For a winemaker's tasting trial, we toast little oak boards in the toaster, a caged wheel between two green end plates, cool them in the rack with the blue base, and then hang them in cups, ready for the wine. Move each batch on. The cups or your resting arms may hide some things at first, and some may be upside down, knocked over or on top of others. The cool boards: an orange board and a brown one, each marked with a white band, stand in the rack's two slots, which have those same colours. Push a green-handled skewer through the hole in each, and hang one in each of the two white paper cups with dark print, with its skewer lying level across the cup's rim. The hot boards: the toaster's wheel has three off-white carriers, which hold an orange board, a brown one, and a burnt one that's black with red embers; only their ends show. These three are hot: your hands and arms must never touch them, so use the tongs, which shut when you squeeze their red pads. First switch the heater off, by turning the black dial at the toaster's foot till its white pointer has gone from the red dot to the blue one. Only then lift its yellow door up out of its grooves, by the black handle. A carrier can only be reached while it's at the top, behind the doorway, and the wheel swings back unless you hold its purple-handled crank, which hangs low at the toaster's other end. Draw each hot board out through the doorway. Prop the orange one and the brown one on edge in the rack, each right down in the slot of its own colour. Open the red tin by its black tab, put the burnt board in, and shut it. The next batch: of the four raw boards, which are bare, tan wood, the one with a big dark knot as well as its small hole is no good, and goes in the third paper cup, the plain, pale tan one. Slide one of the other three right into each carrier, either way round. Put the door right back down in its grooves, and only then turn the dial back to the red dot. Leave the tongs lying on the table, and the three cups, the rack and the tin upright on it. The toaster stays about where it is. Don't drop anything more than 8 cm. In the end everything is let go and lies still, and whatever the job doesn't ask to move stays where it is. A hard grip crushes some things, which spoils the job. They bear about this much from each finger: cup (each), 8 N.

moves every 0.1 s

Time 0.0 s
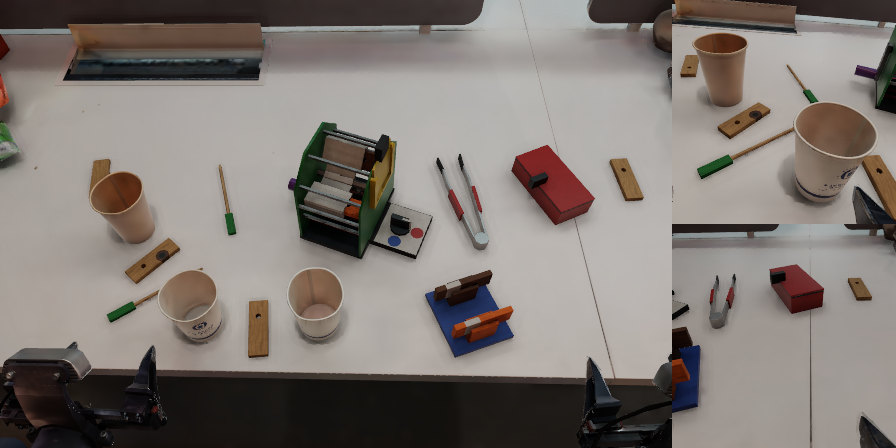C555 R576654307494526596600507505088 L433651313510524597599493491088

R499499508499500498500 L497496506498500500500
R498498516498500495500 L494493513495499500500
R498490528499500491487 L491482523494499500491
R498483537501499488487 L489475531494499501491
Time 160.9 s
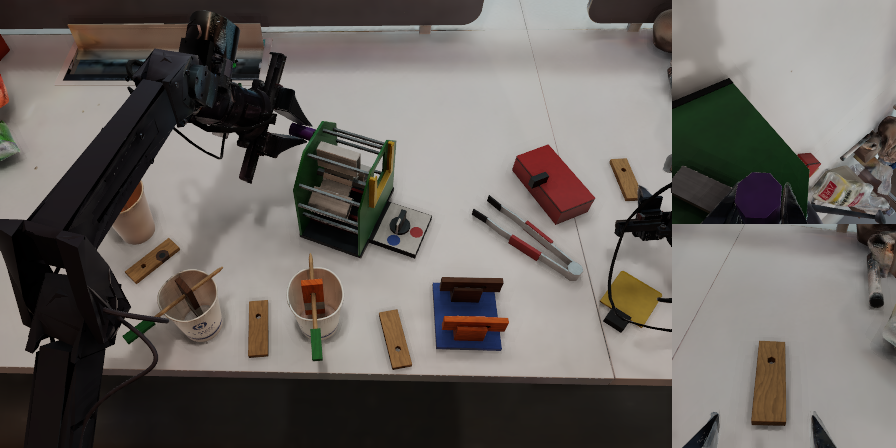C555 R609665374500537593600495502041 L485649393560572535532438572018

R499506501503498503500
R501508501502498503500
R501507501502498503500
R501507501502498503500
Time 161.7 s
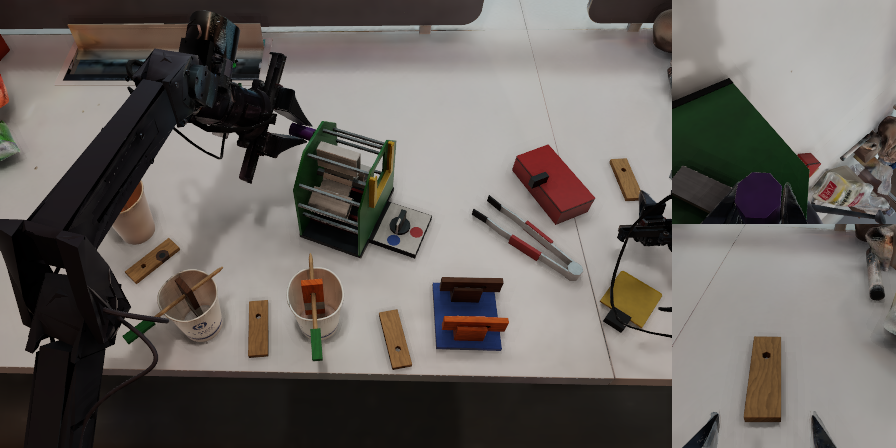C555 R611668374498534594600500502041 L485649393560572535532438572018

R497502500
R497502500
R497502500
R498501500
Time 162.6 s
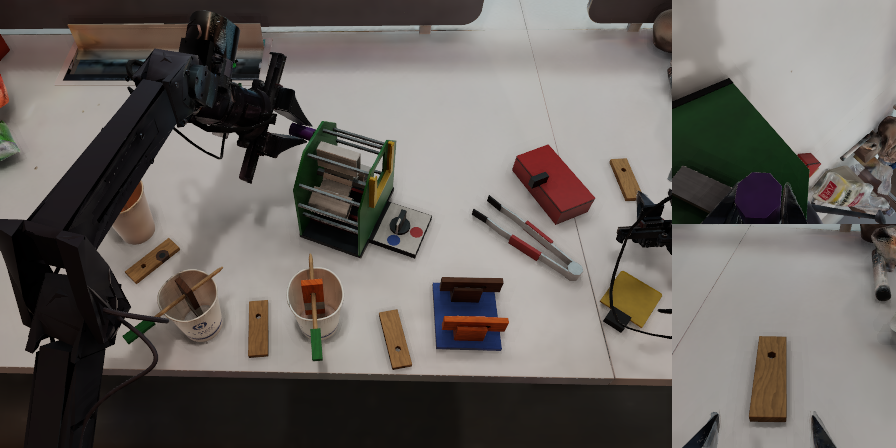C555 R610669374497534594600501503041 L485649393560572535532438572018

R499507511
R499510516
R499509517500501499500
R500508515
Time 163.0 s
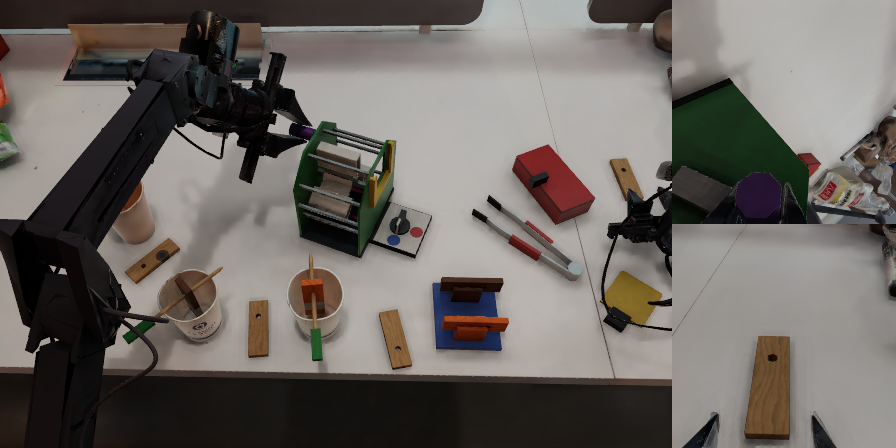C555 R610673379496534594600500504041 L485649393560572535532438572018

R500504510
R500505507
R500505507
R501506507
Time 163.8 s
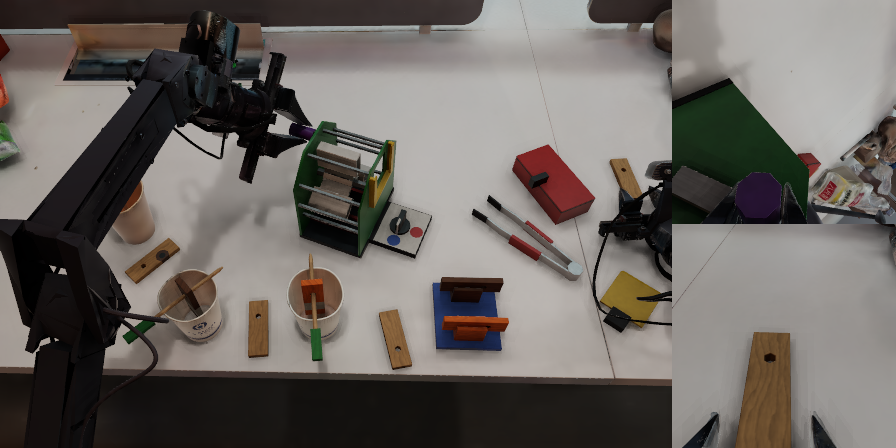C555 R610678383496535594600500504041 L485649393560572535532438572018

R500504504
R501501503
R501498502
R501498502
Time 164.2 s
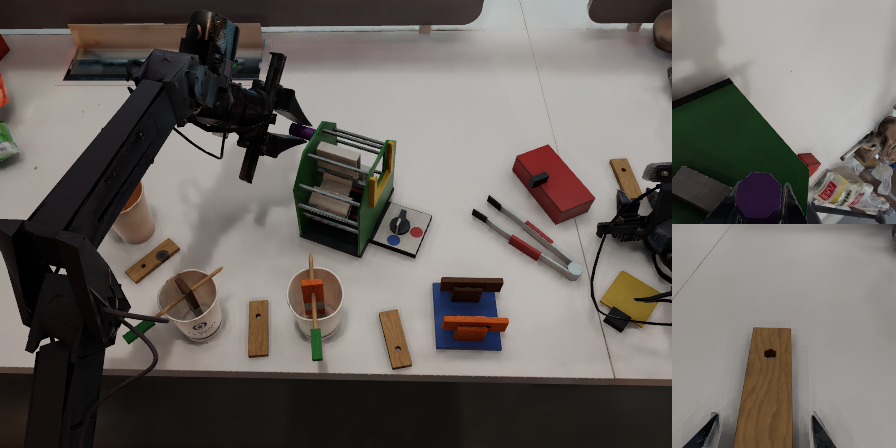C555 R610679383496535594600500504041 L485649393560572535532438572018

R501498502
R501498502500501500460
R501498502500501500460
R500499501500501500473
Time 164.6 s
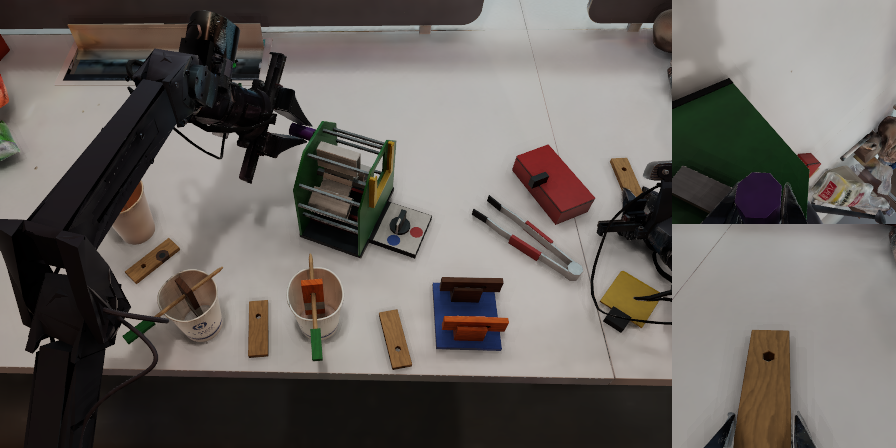C555 R610679384497534594600500503026 L485649393560572535532438572018

R499500500500500500475
R500500500500500500475
R500500500500500500475
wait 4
R500492500 L500500501
R499484500 L500500502
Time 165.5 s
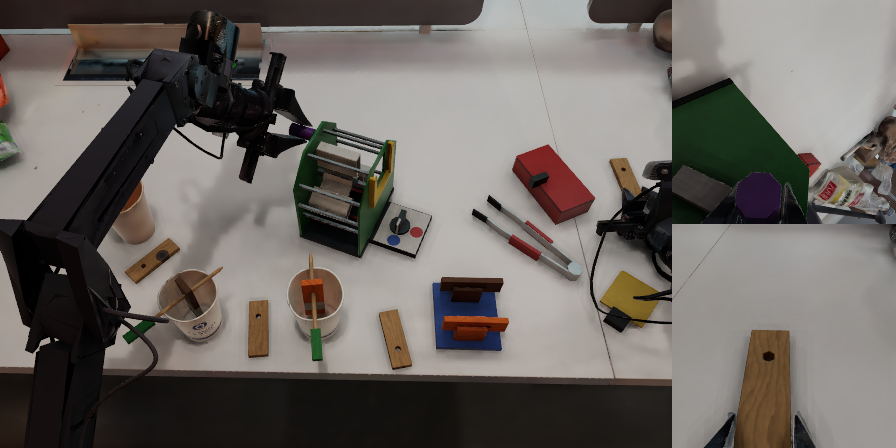C555 R610679384497535594600500503025 L485649393560572535532439572018

R490474497497497505490 L500500502
R481468495494494509490 L500500503
R483480495495494508490 L501500503
R479488494493493510490 L501500502
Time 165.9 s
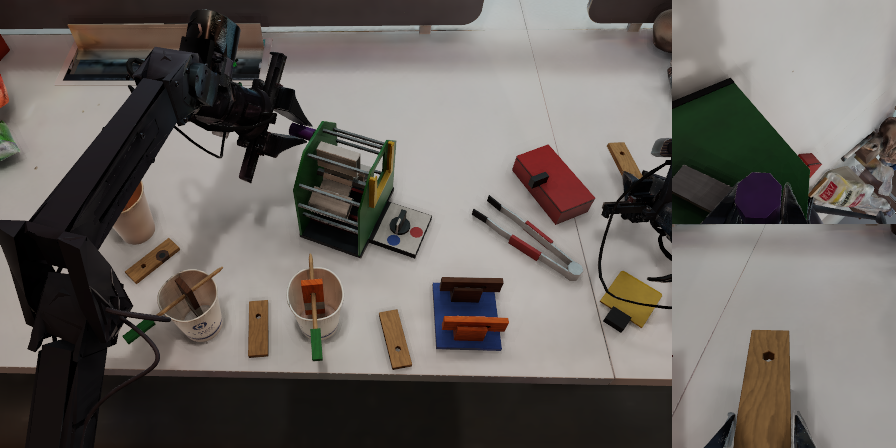C555 R605668383490539592599509508026 L485649393560572534532439573018

R474491491490492513490
R467483491489490516490
R465480491490489517490
R466484489489489517490
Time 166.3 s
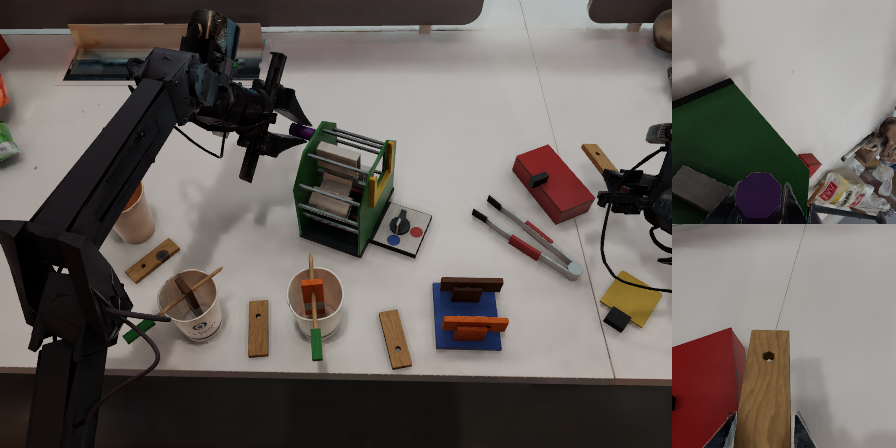C555 R594663380472546584594529516025 L485649393560572534532439573018

R466485489489489517490
R465484489489489517490
R465483489489489517490
R466484488489489517490
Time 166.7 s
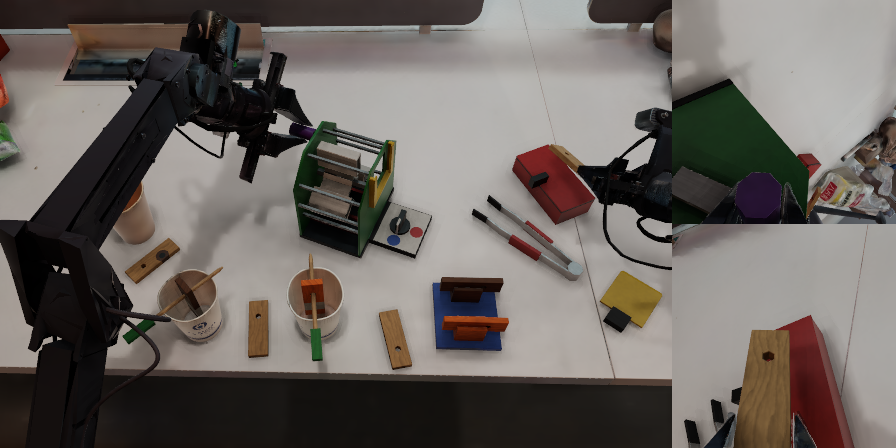C555 R584659378454548575585548521025 L485649393560572535532439572018

R466485488489489517490
R466487488489489518490
R465488488489489518490
R465491488488489518490
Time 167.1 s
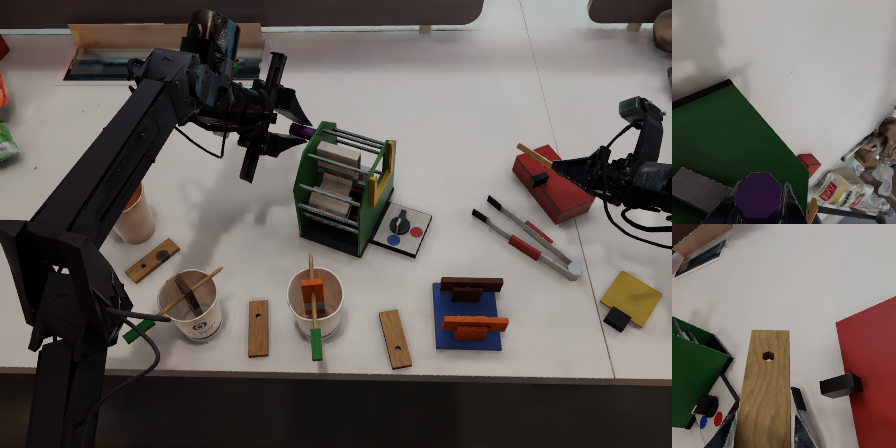C555 R571653375434544561568569524026 L485649393560572535532439572018

R466494487488489517490
R466495487488489517490
R467495488489489518490
R467495488489489518490
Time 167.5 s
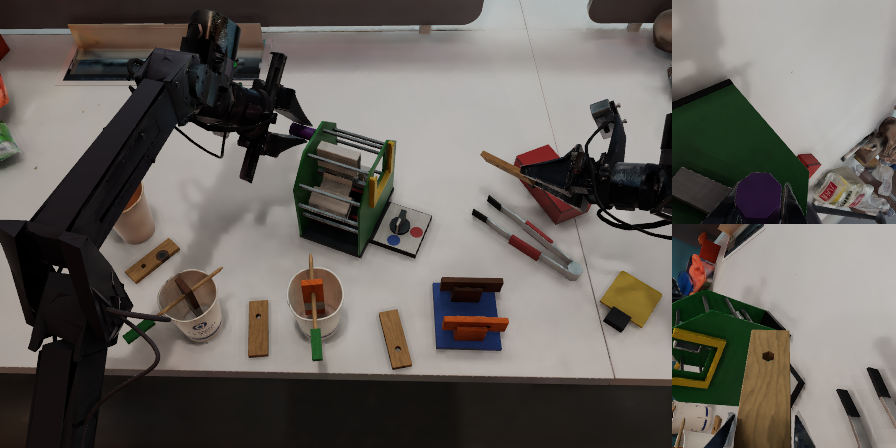C555 R560652372421537548551583521026 L485649393560572535532439572018

R467495489489489518490
R467494489490488518490
R467494489490488518490
R468494489490489517490
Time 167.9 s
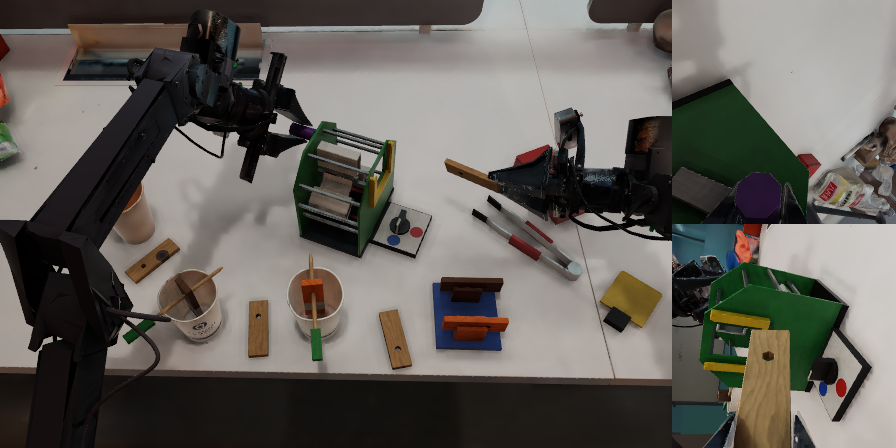C555 R546651368408522532527595513025 L485649393560572535532439572018

R469495489490489517490
R468496489490489518490
R469496489490488517490
R470493495493490512490
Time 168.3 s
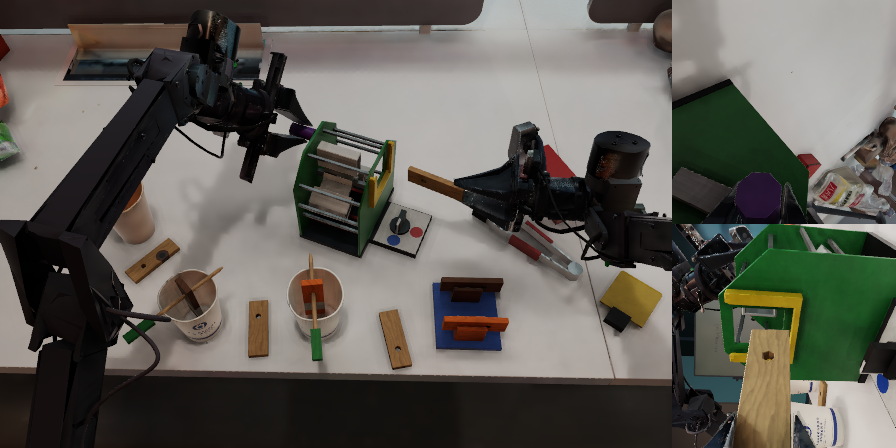C555 R534651366402505518505600503025 L485649393560572535532439572018

R474492499496492508490
R482494502497495504490
R487496503499497502490
R489498504500498501490
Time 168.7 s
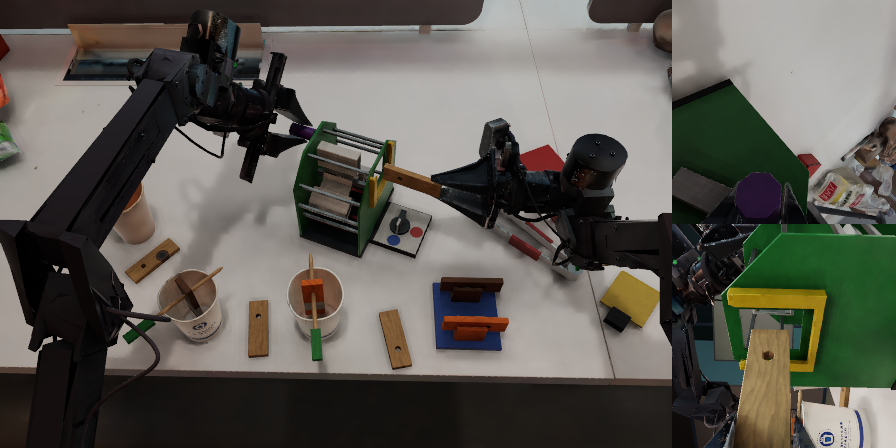C555 R527649366401500511500600500025 L485649393560572535532439572018

R488500504500498500490
R490500504
R493500505
R494501505501500500490
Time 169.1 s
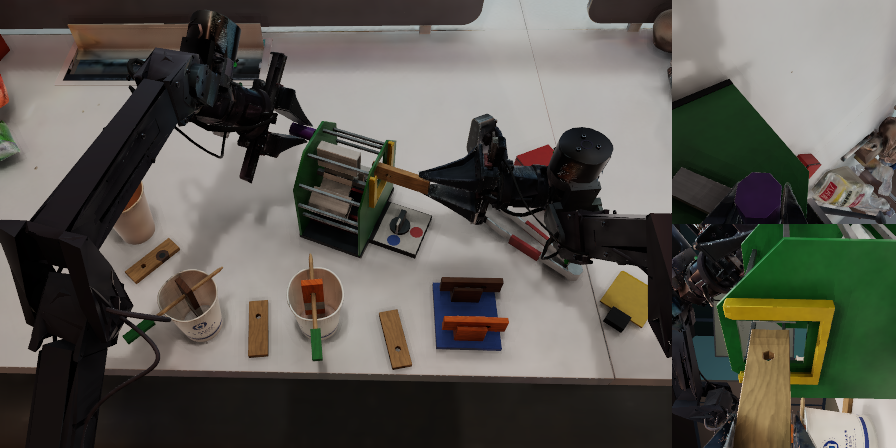C555 R524649367400500509500600499025 L485649393560572535532439572018

R493501504
R492501504501499500490
R493501503
R496501502
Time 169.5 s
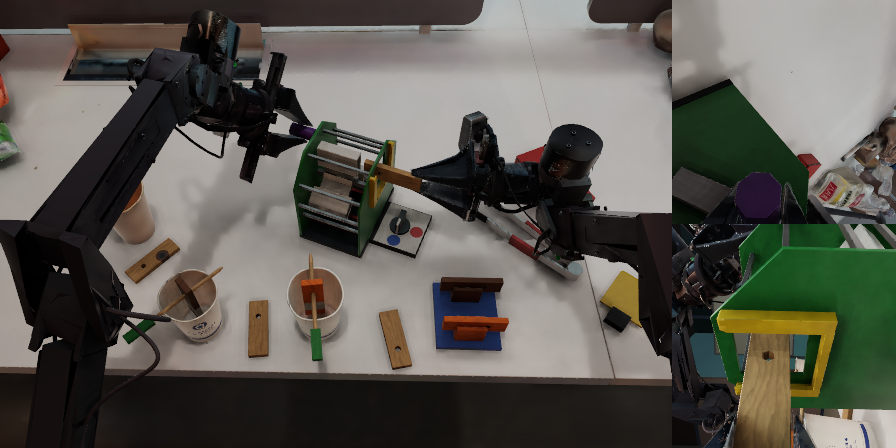C555 R522649369400499508499600500025 L485649393560572535532439572018

R499501502
hold
hold
hold
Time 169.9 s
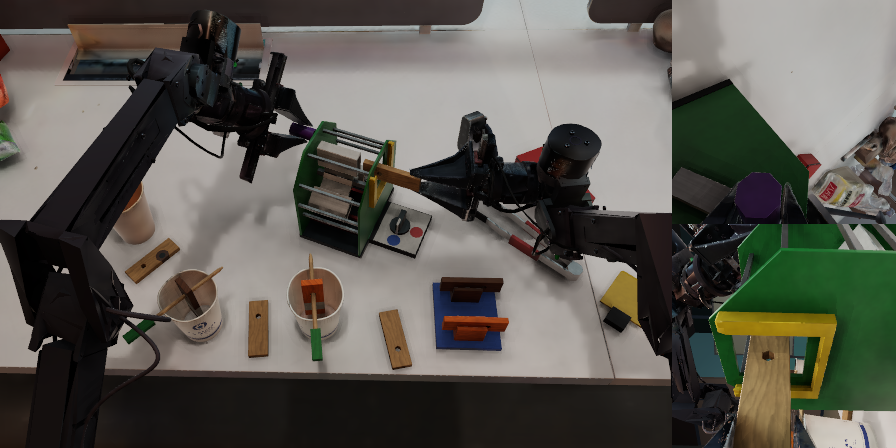C555 R521649369400500508499600500026 L485649393560572535532439572018

hold
hold
hold
hold
R497500501
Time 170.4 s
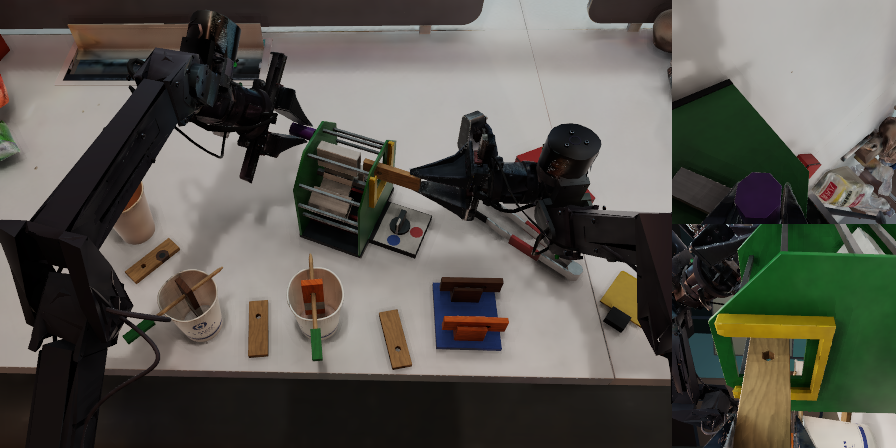C555 R521649369400500508500600500026 L485649393560572535532439572018

R495501501
R493501502
R493501502
R493500502
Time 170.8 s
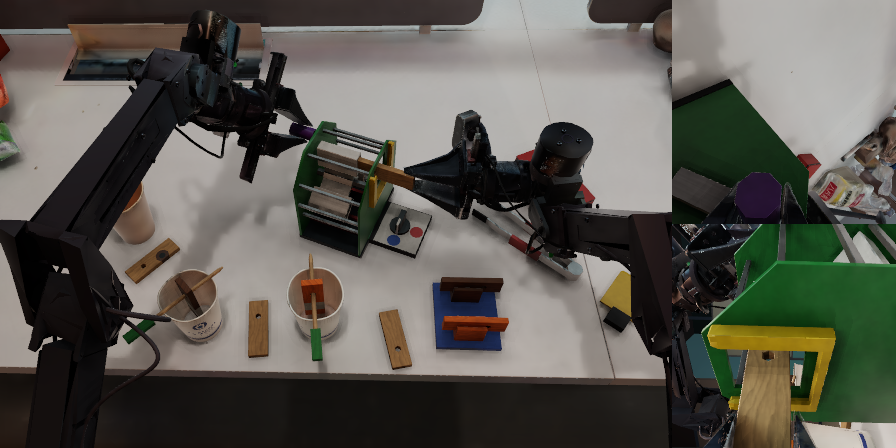C555 R519650370400500508500600500026 L485649393560572535532439572018

R494500502
R496500501
hold
hold
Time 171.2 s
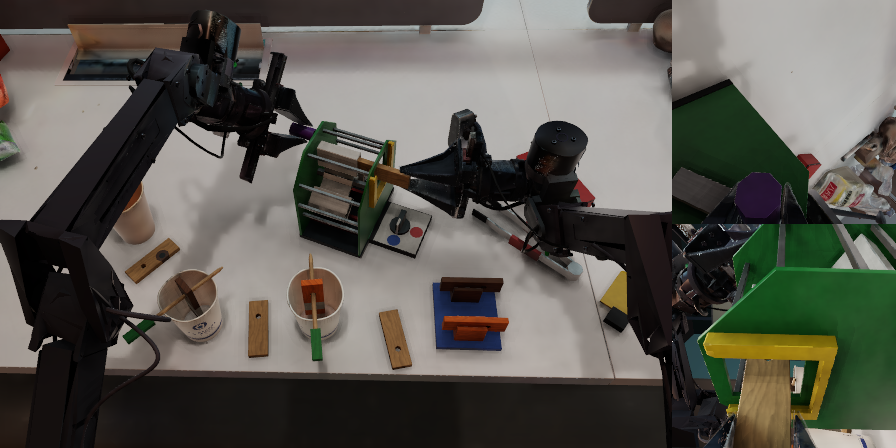C555 R518650370400500508500600500026 L485649393560572535532439572018

hold
R495499502
R491499503
R489499504
R490500504
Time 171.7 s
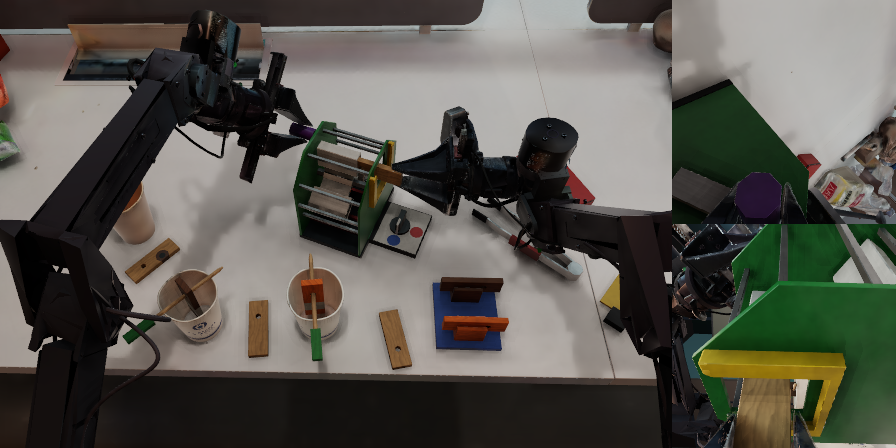C555 R515650372400500508500600500026 L485649393560572535532439572018

R492500504
R495500502
R495499502
R494499503
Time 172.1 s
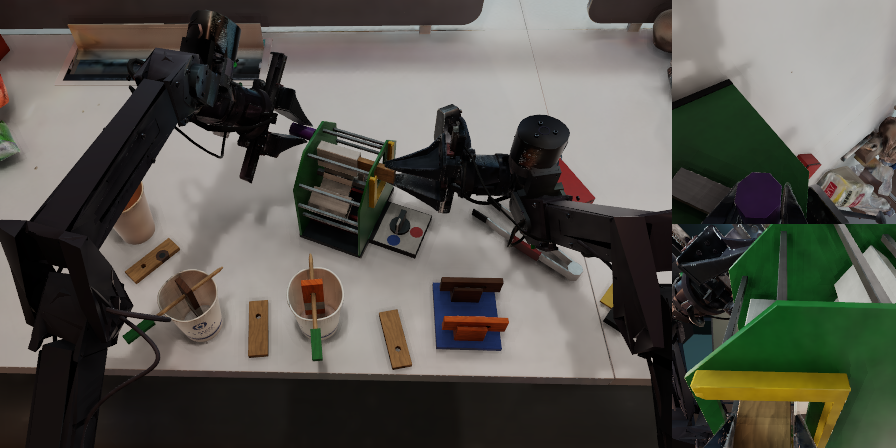C555 R513649373400500508500600500026 L485649393560572535532439572018

R492499503
R495500502
R498500501
hold
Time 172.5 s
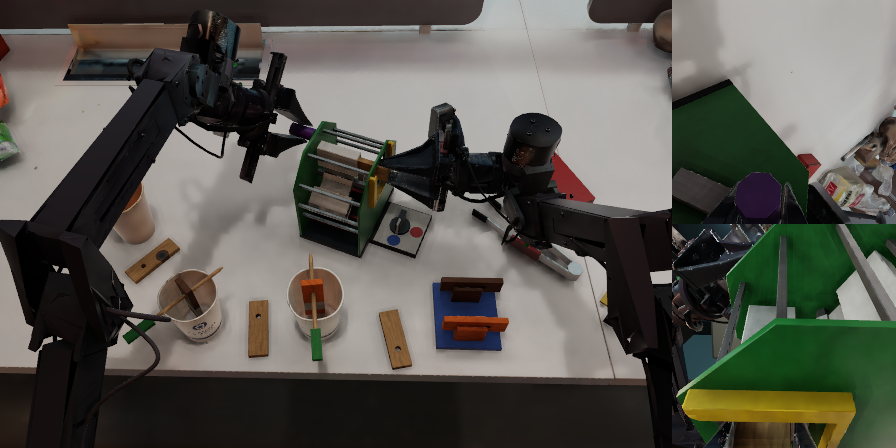C555 R511650374400500508500600500026 L485649393560572535532439572018

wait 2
R500499500500499500514
R500500500500499500509
R500500499500500500507
hold
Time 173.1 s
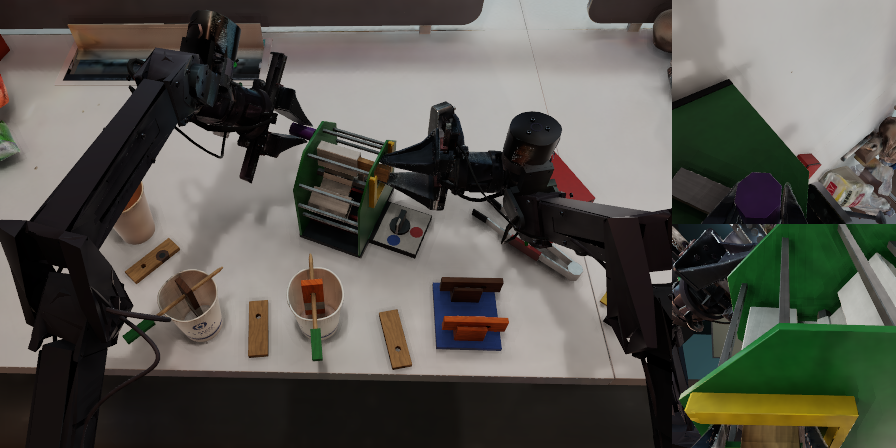C555 R511650374400500508500600500034 L485649393560572535532439572018

hold
hold
R506499497
R512499494
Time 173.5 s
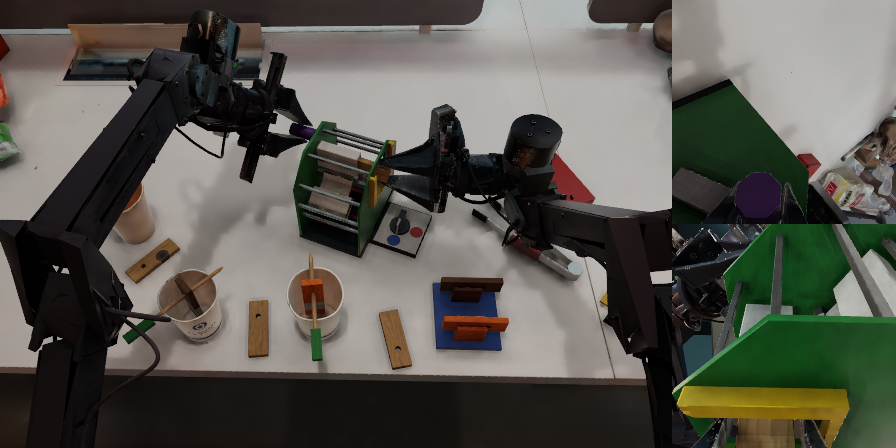C555 R512650373400500508500600500034 L485649393560572535532439572018

R515498492
R515497492
R510494495
R503495497
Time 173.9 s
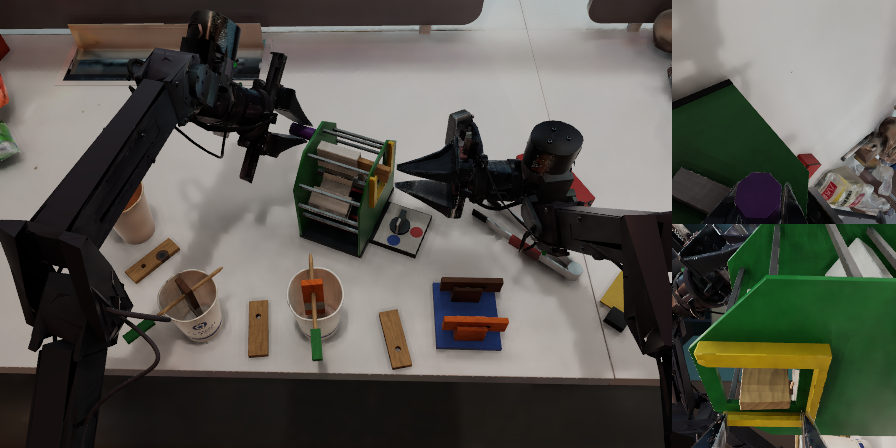C555 R517650371400500509500600500034 L485649393560572535532439572018

R499496498500499500476
R499496498500499500476
R499496498500499500486
R499496498
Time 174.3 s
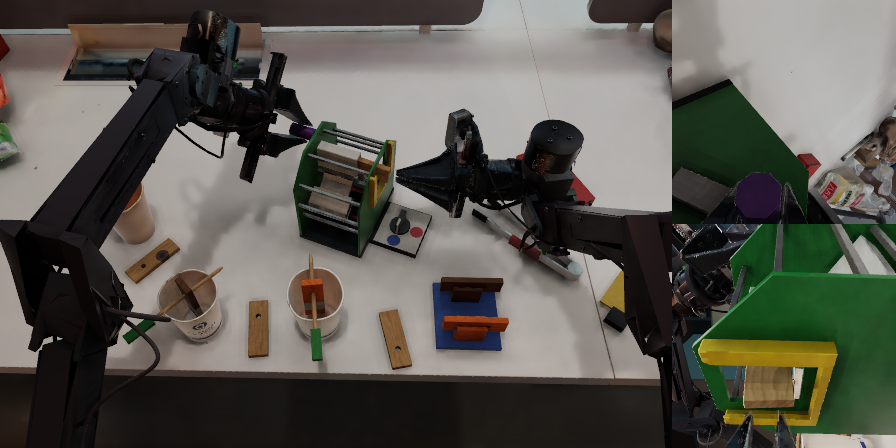C555 R517650371400500508500600500010 L485649393560572535532439572018

R499497499
hold
hold
R496500502
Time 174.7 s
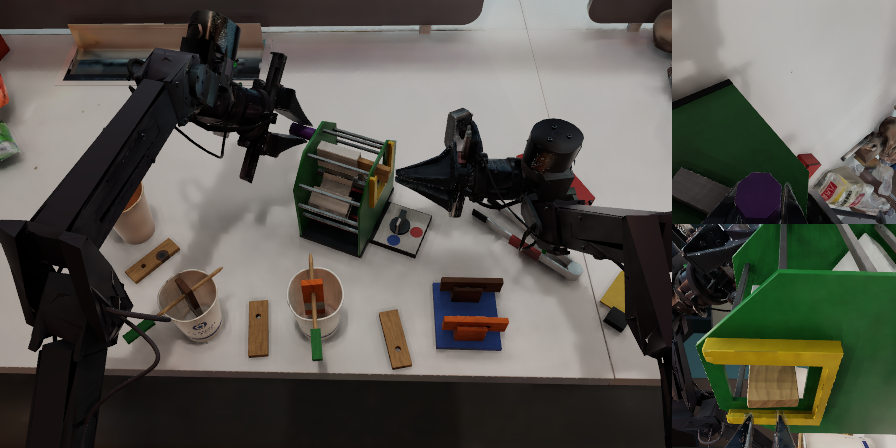C555 R517649371400500508500600500010 L485649393560572535532439572018

R491499504
R488500505
R489503506
R492506507
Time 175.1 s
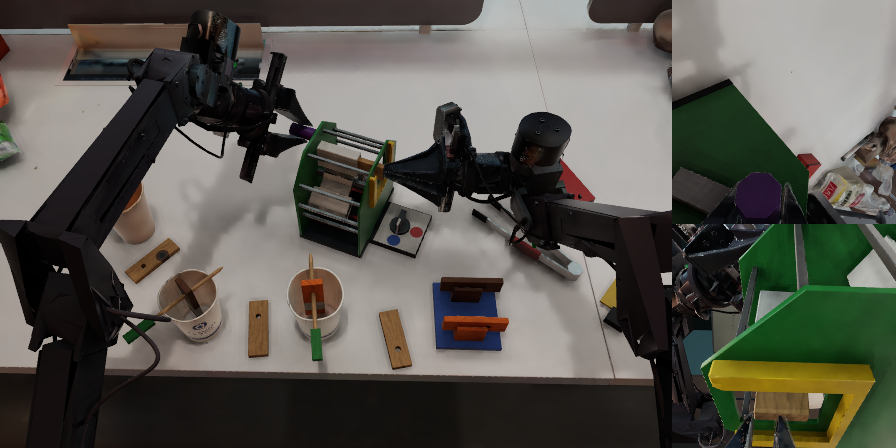C555 R513648372400500506500600501010 L485649393560572535532439572018

R495505506
R495504505
R494504505
R493505506
